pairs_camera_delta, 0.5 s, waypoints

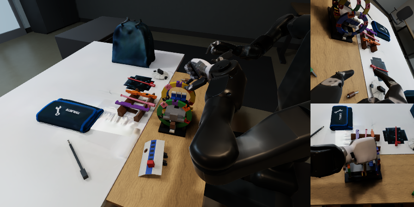R 268 -226 884, -79 61 -4, -61 -79 -11, 35, tips 9 89 177, 9 144 190, -6 89 119, -24 94 123, -44 99 121. L 113 -64 694, -68 42 60, 26 -62 74, 10, tips -13 107 174, -12 143 177, 3 103 116, 23 104 115, 41 111 118. Camera 570, 0 -77 -63

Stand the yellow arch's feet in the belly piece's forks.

R: position x=+0 y=+1 z=+1 rotation rx=+0.1 ry=+0.1 rz=+0.0 grip=+5 thumb thumb_x=+0 thumb_y=+1 thumb_z=+0 index index_x=+0 index_y=+0 index_z=+0 ring ring_x=+0 ring_y=+0 ring_z=+0 | L: position x=+0 y=+4 z=+2 rotation rx=-0.6 ry=+0.0 rz=+0.5 grip=-10 thumb thumb_x=+0 thumb_y=+0 thumb_z=+0 index index_x=+0 index_y=+0 index_z=+0
